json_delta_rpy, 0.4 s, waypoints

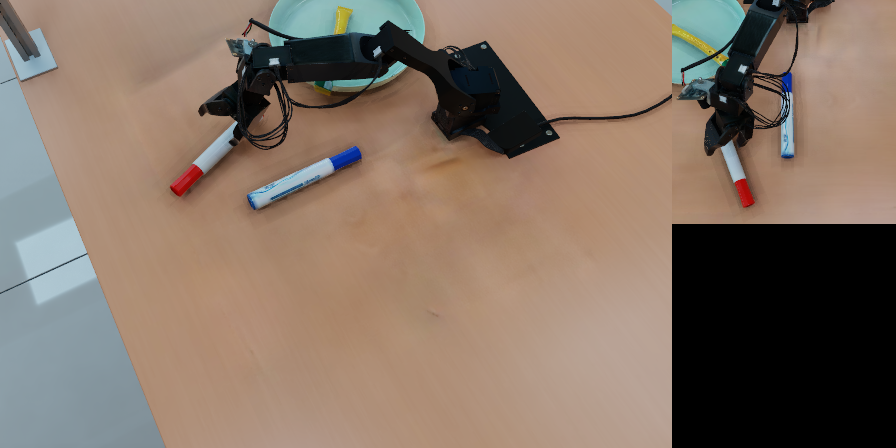R 222 -95 43, 42 -20 -89, 38 -85 37, 34. Camera 306 280 539, -23 -39 -89, -87 50 0

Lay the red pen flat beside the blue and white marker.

{"arm": {"position": {"x": 9.1, "y": 5.3, "z": -1.9}, "rotation": {"roll": -0.1, "pitch": -2.9, "yaw": -0.6}, "grip": 0.45}}
